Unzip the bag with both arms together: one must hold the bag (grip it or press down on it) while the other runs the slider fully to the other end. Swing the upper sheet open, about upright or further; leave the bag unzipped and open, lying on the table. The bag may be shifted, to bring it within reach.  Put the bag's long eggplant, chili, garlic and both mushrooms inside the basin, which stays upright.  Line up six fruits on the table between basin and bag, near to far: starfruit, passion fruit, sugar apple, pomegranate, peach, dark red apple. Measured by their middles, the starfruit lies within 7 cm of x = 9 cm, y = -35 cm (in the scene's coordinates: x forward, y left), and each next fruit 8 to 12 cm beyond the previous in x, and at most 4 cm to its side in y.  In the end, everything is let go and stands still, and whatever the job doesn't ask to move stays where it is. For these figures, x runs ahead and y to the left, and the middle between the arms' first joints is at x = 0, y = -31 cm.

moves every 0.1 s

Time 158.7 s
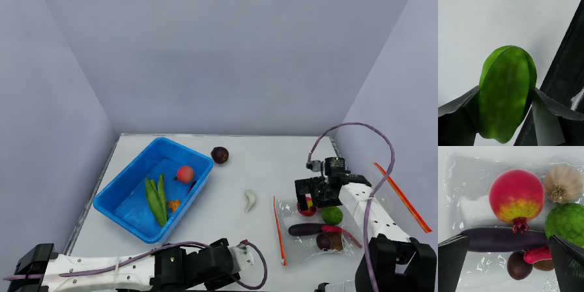C549 R581693344492591539599502517091 L500692294551578535534519408056

L511544493502510497490
L510539494502509496490
L508533495502508496490
L506528496501507496490
L506521496501506497490
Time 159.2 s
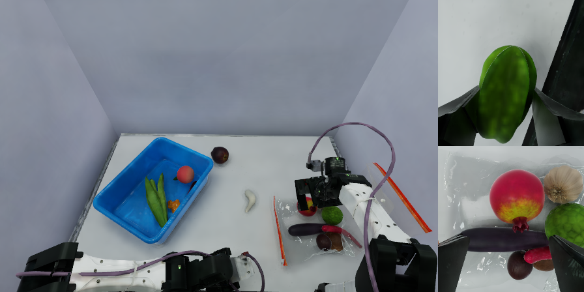C549 R581693344491591540599502517091 L502705293555578531526519405056

L504519496501505497490
L502518497501504498490
L499518497501503499490
L497518497501503500490
L497518498
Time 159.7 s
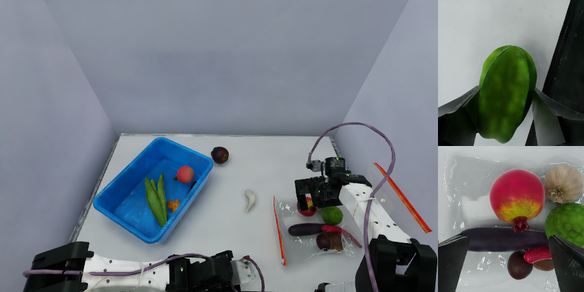C549 R581693344491591540599502517091 L504708292558576529524519405056

L496518498
L495517498500503501490
L495514498
L495511498
L494510498500501500517
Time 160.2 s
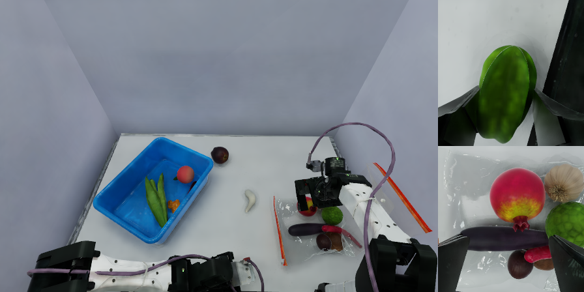C549 R581693344491592539599502517091 L504710292559576528522519404056

L493510498500501501517
L493510498500500501516
L493509499
L493508499
L496505499
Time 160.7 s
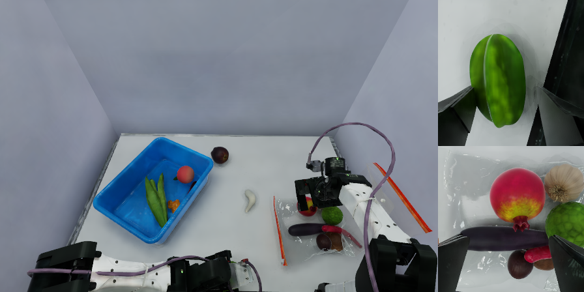C549 R581693344491592539599502517091 L503713292558576528521519404071

L499502500
hold
hold
hold
hold
R501510505501506495500 L496491497
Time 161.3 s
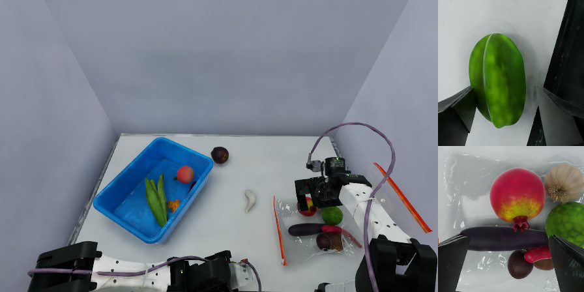C549 R581693344492592539599502517091 L503713292559576528521519404071

R501519510501513490500 L493482495
R502529515502517488500 L490473493
R506536519502519488500 L490464491
R511537521502516491500 L491456496
R513535522503512494500 L493449501
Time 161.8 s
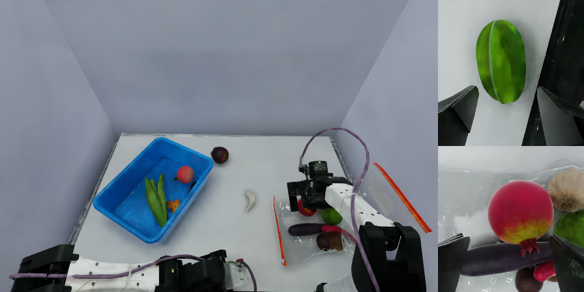C549 R579704347505593538599492507091 L499705290558577527521519404071

R512528521504508496500 L495449506
R509520517504506498500 L489452513500499499520
R507514513504505498500 L481458521500498500520
R507510510503505498500 L477465522500498501515
R507509506502505498500 L476466523499494498500
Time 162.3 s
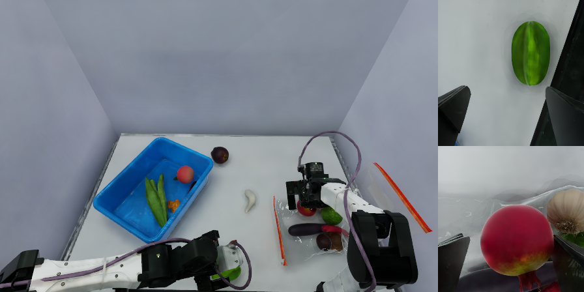C549 R580709352507591540599491504091 L494692298558576531526519405090

R507508504501504498500 L477466524499491495500
R506507502501504499500 L479470522499489494500
R506507501500504499500 L479469525499488492500
R506507501500504499500 L480469526499488492500
R506507500500504499500 L479470528499488491500
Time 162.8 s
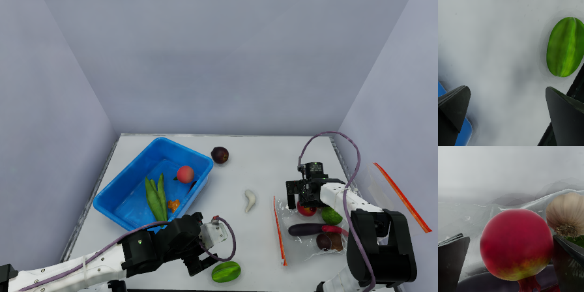C549 R580710353508591541599490503091 L485686309555573540543516411090

R506506500500504499460 L478469529499489491500
R505504500500503499460 L478470529500490491500
R504501501500502499460 L480471528500492491500
R502500501500501499460 L480471528501492491500
R501500500500500499460 L481470528501493491500
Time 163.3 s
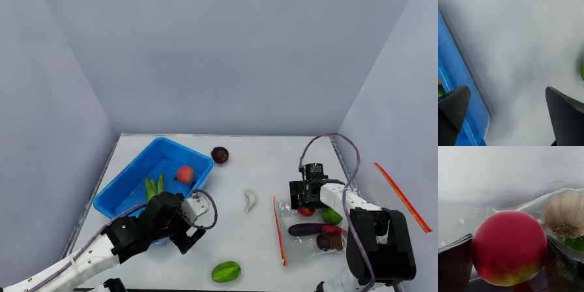C549 R581711353509591541599490500071 L474681322552570549560511421090

R501500500500500499460 L482470527501493491500
R498485500500495500490 L482469528501493491500
R494471501500491500490 L482471529501493492500
R491458501500488500490 L482474529501494492500
R480450504501484501490 L482477531500493492500
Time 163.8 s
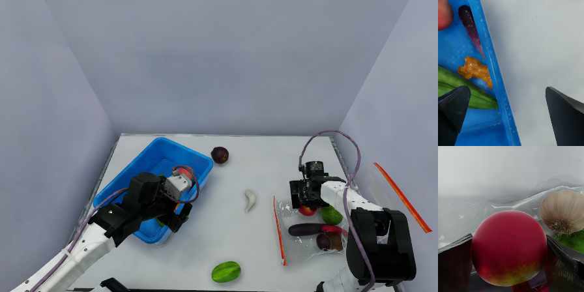C549 R582707353510592539599488504071 L464675335548567557572506431090

R468448506502481501490 L482478532501492492500
R461454503502480502490 L484478532501492492500
R457465501500478502490 L485480536502491491500
R458472499499477502490 L486481540503489490500
R463475499500478502490 L488482540504489489500
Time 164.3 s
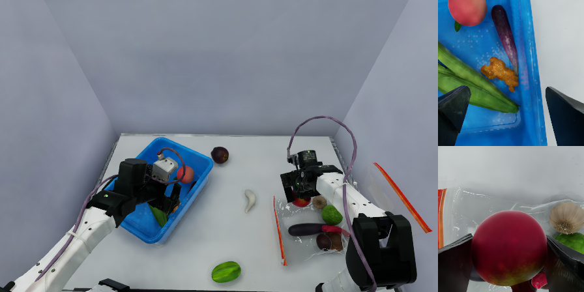C549 R572697356502591541597488522071 L454675348542567561582500443090

R458478502501476502490 L490486542505488489500
R453482502501475502490 L492489544505488489500
R454484503500476502490 L495490543505489489500
R450488505500476502490 L498496543505493491500
R449491505499477502490 L500500543506496493500
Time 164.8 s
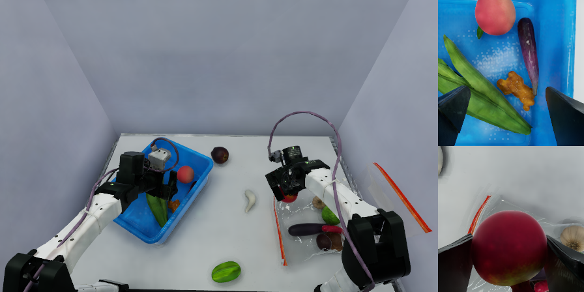C549 R558693358493591541589487544071 L450681360537566565589494455090

R449493504499477502490 L502501542507499494500
R445493503500477503490 L505505540507500494500
R445493504500477503490 L508506539508500495500
R446493504500478503490 L510507537508501495500
R444495505500476503490 L513513535508501495500
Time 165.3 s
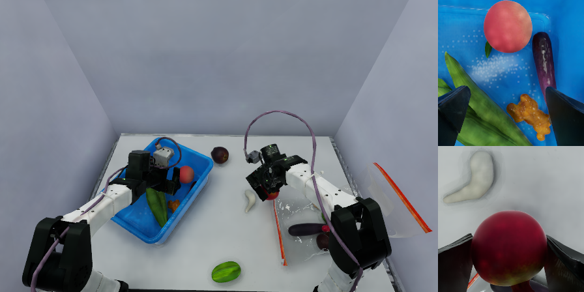C549 R541695361484591537576487564071 L450693371537565566590493456090

R444496503500476503490 L514518533507501496500
R448496502500476503490 L516518529507501496500
R447497502500475503490 L514508520505501496500
R446498502500473503490 L511497513505500496500
R455497500500476503490 L510489508505500496500
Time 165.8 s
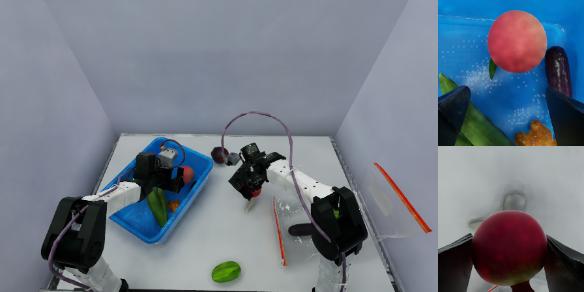C549 R525698364475591532559488580071 L451701379538563568590494456090

R454501499499475503490 L509489506504500496500
R453503498499473503490 L509491503502500497500
R460499499500478503490 L509493501501500497500
R461505496500480503490 L508494500
R466507494499483503490 L505494501
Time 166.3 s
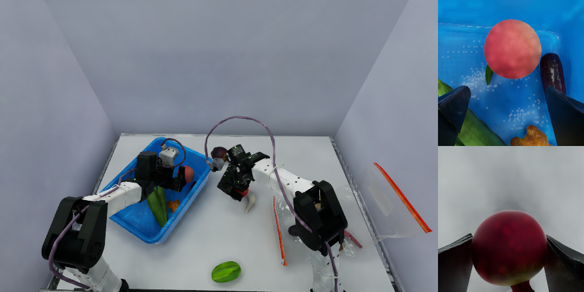C549 R514704365470592525541488591071 L453700379539561569590492456090

R466508498500485504490 L502494502
R466507500500487505490 L500495502
R470501500501489505490 L500495502
R474498499502490506490 L500495502
R477495500502490506490 L500495502
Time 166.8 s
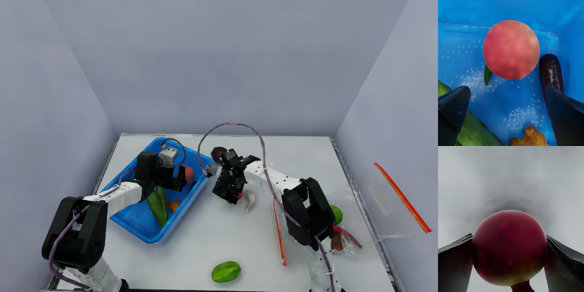C549 R509710365469593521533489594071 L453700379539561569590492457090

R480496499502490506490 L500495502
R482500497501490505490 L500495502
R483502496500491504490 L500495501
R484504494499491504490 L500495502
R485505493499491504490 L501496501
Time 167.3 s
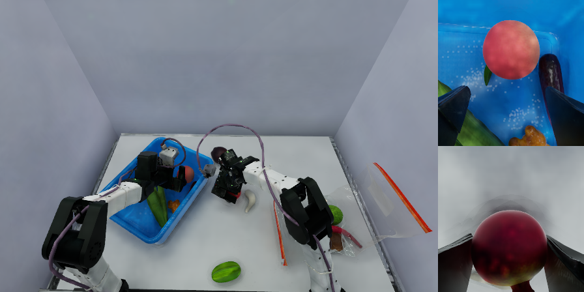C549 R508711367467592522529488595071 L453700379539561569590492457090

R485503492499492504490 L500496501
R486503491498493503490 L500496501
R488503490497493503521 L500496501
R488503489497494503521 L501498501
R488502489497494503520
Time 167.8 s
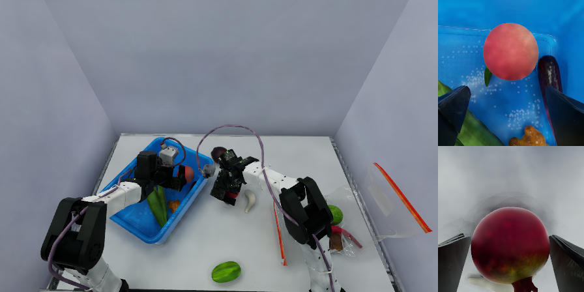C549 R507712368466591522528487595089 L453699379540560570590492456090

R489500490498494503500
R490499491498495503500
R492498493499496502500
R496498496
R499498499
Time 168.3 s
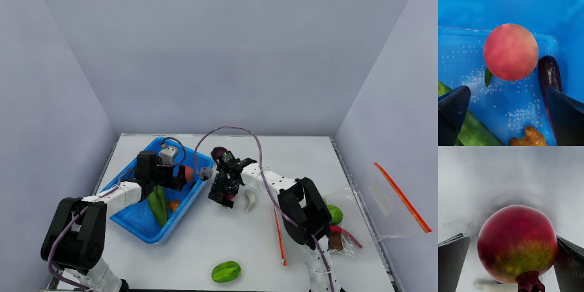C549 R504713365463591518523490597090 L453698379540560570590492456090

R501498500
R501497501
R501497501
R501497501
R501497501
R501497501
R501497502
R501497502
R501497502
R502487500
R504478498
R505469496
R506460495
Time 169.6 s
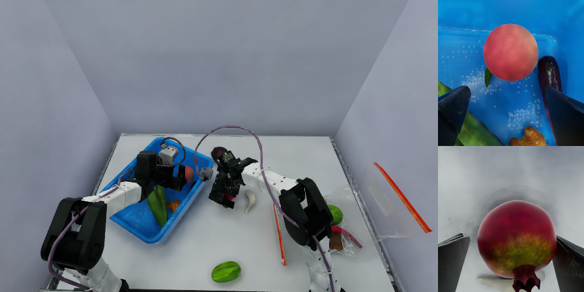C549 R505711363463591517523491597090 L453698379540560570590492456090

R516456493501504500500
R525456492502507500500
R533459490502510500500
R545470489501515498500
R552481488499520497500
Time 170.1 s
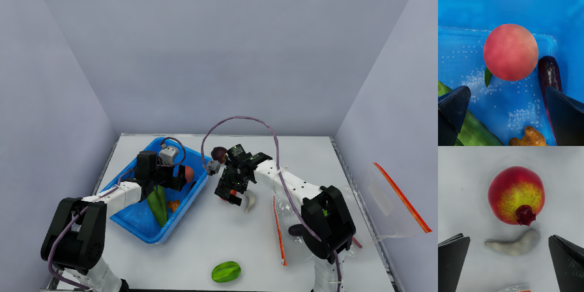C549 R512696360463590523529488595090 L453698379540560570590492456090

R540493491498517496500
R539497492499520496500
R538496493500522497500
R546496490500527497500
R551491494503530498500
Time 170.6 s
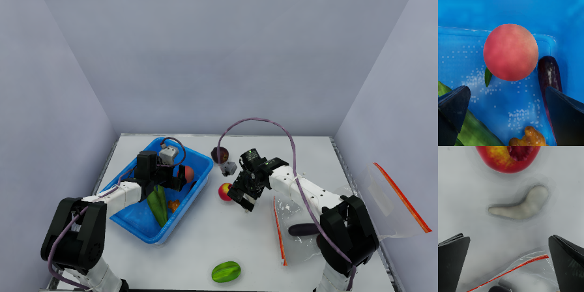C549 R527695354472592528549489586090 L453698379540560570590492456090

R538490500504523499500
R538493499504522499500
R539496498503522498500
R537499497502520498500
R542498496502522498500
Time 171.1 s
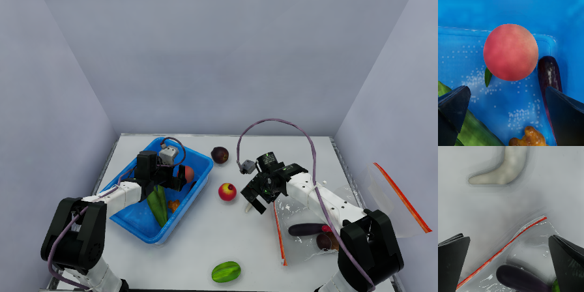C549 R540693351481592535568486572090 L453698379540560570590492456090

R544496496503522498500
R543498495503521498500
R546497495503522498500
R546497495503522498500
R543499495502520498500
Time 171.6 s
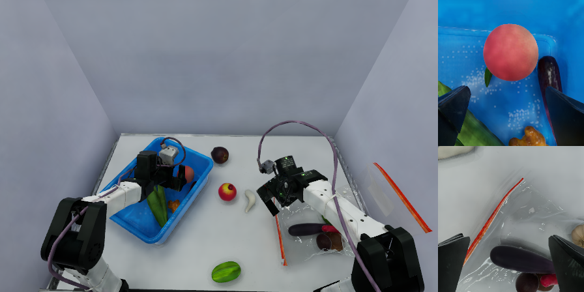C549 R555693347490591540582484555090 L453698379540560570590492456090

R546499494502521497500
R547499493502522497500
R542500493502520497500
R544500492502522497500
R545500491502524496500
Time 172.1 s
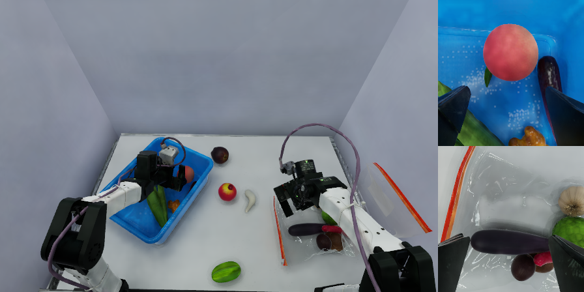C549 R569692343501590543592482535090 L453698379540560570590492456090

R537500493501520497500
R539500493501522496500
R539501493501523497500
R543503490501527496500
R545503490501529496500
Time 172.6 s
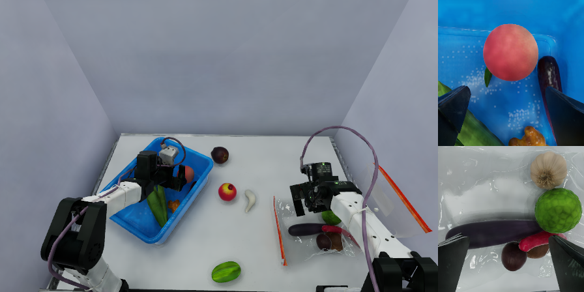C549 R582693340514590542598480510090 L453698379540560570590492456090

R532501493501522496500
R529502496501516497500
R526504496501511497500
R527505496500509497500
R525504498501507497500
